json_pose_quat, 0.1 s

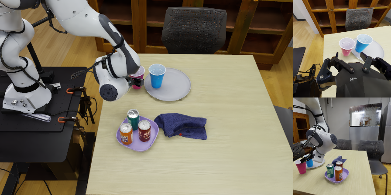R 462 101 145, 19 81 -56, 97 -23 0, 88. Camera 542 -783 1003, 0 66 -75, 100 0 0
{"arm": {"position": [0.462, 0.101, 0.145], "rotation": [0.293, -0.692, -0.548, -0.367], "gripper": 0.088}}

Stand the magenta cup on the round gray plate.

{"arm": {"position": [0.464, 0.103, 0.140], "rotation": [0.295, -0.692, -0.547, -0.367]}}
